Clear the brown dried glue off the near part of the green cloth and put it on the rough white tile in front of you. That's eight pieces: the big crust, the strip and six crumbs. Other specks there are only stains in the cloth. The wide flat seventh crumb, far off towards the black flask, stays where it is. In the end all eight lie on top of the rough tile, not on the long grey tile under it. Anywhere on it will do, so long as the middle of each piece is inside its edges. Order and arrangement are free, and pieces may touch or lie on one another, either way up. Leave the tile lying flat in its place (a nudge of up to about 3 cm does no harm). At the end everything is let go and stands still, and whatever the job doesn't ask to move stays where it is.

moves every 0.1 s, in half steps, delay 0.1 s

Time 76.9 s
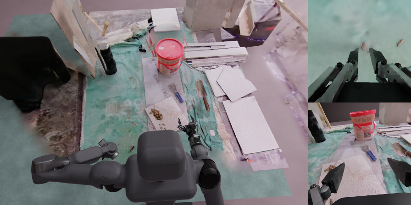C562 R545812388480528594598500521089e577787227 L408857331482597516566500575023e358731282

L494514500
L498508502
L502506500
L504506500
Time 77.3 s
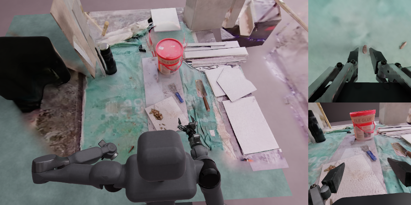C562 R545812388480528594598500521089e577787227 L407859332482597517566500575023e358732282

L502506500
L502506502
L504504502
L504502500
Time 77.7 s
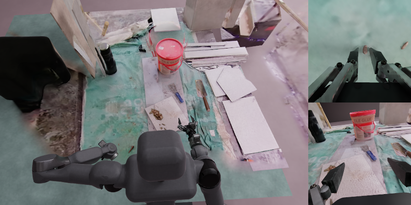C562 R545812388480528594598500521089e577787227 L407860332482597517566500575023e358732283

L504502500
L504502500
L504502500
L504502500
L504502500
L504502500
L504502500500500500494
L504504500500500500494
L504504500498502498489
L502504500498502498490
